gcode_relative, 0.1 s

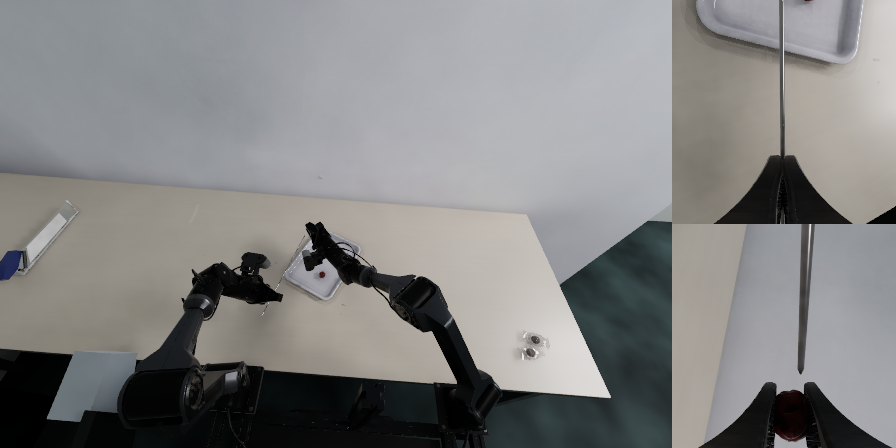R 469 158 141, 75 66 -7, 3 6 100, 15. L 216 237 141, 25 -39 -89, -28 -91 32, 1. Camera -116 30 919, 62 4 -79, 7 -100 1

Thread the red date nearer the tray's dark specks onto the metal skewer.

T1 G91 G1 X0.0 Y0.0 Z0.0 A0.0 B0.0 C0.0 S9.3
T2 G91 G1 X0.0 Y0.0 Z0.0 A0.0 B0.0 C0.0 S0.0
